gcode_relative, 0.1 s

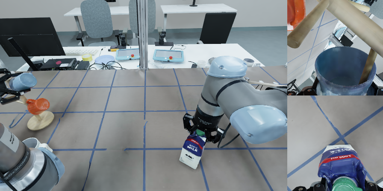R 274 -207 153, 0 0 -100, -57 -82 0, 49. L 475 503 286, 71 -66 -25, 59 37 71, 70. Camera -19 -14 640, 74 2 -67, 0 -100 -2

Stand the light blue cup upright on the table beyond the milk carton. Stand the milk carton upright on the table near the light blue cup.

T1 G91 G1 X0.2 Y-0.1 Z6.8 A0.0 B0.0 C0.0 S9.2
T2 G91 G1 X-0.3 Y-7.4 Z5.0 A0.0 B0.0 C0.0 S29.4
